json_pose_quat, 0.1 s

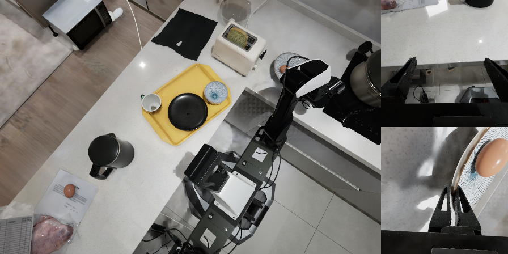R 34 -597 68, 48 -52 -71, 45 -55 70, 6. L 143 332 112, 91 0 -42, -2 -100 -3, 101. Camera 207 29 911, 13 -18 -98, -80 -59 0
{"right": {"position": [0.034, -0.597, 0.068], "rotation": [0.352, 0.868, 0.317, 0.147], "gripper": 0.006}, "left": {"position": [0.143, 0.332, 0.112], "rotation": [0.010, -0.842, 0.016, -0.539], "gripper": 0.101}}

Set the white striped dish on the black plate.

{"right": {"position": [0.034, -0.601, 0.074], "rotation": [0.363, 0.862, 0.324, 0.144], "gripper": 0.000}}
